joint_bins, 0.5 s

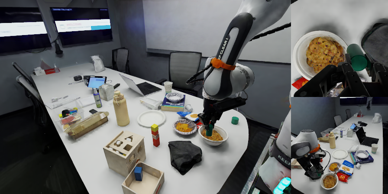R joints -7 -2 -8 -171 0 169 4, 296 -80 152, -2 1 -100, 34 94 0, 29. Camera 42 499 615, 71 -56 -43, -65 -76 -10

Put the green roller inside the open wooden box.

143 127 153 128 128 128 174 0
